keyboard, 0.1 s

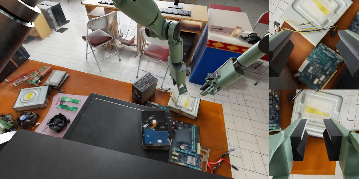R 360 523 398, -23 97 10, 23 -4 97, 20. L 229 517 411, 31 95 8, 25 -1 -97, 53. Base. Head 12 52. Camera 718, 1 79 61, 100 -1 0

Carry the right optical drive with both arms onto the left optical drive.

R> d2 f5 w8 q7 l3 z20 L> d1 x1
